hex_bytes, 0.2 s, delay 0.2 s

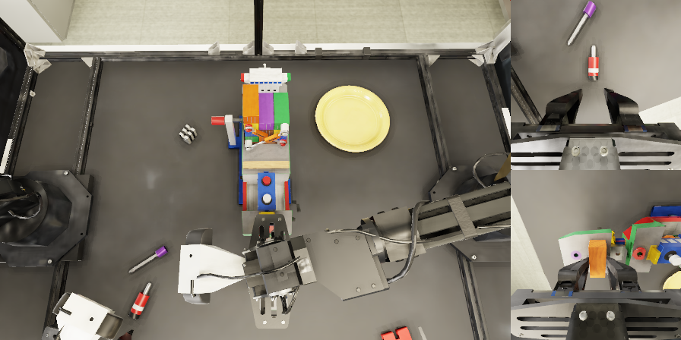R 24 543 6, 2 100 0, -1 0 100, 26. L -252 623 -98, 13 94 31, 92 0 -38, 37. Camera 684, -1 95 32, 100 1 0

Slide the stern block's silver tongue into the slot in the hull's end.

7F67FB80B800800800FFF8008008008008008006F6
